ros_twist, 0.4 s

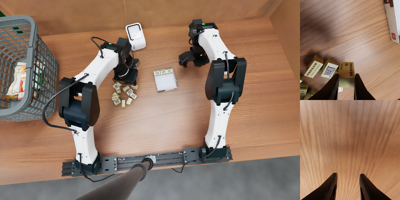R 446 -295 68, 2 -27 -96, 100 10 -1, 27. L 361 53 75, -15 -27 -95, -34 -89 31, 19. Camera 20 -10 824, 32 -2 -95, -9 -100 -1

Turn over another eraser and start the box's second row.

right_twist: {linear: {x: -0.032, y: 0.054, z: 0.013}, angular: {x: 0.04, y: -0.33, z: -0.16}}
right_gripper: {position: 0.027}
left_twist: {linear: {x: -0.017, y: 0.002, z: 0.012}, angular: {x: -0.18, y: 0.31, z: 0.61}}
left_gripper: {position: 0.013}
